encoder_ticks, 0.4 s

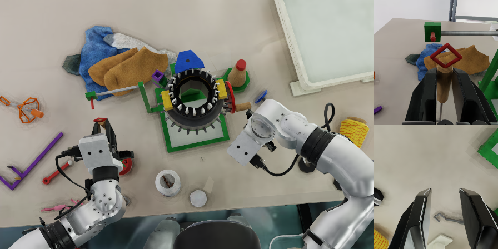R joints -107 -61 104 -3 16 0 68, 282 -122 84, -1 1 -100, 69 72 0, 28. L joints -17 92 -27 -51 -87 -8 63, 302 203 175, 97 12 -23, 13 -99 2, 14. Camera 90 39 927, 26 -1 -96, -4 -100 0
835,1359,3231,2020,2233,2053,2826,28,1859,3100,1737,1468,1057,1955,2761,14

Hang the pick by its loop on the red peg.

835,1359,3231,2020,2233,2053,2826,29,1816,3117,1755,1488,973,1991,2777,0
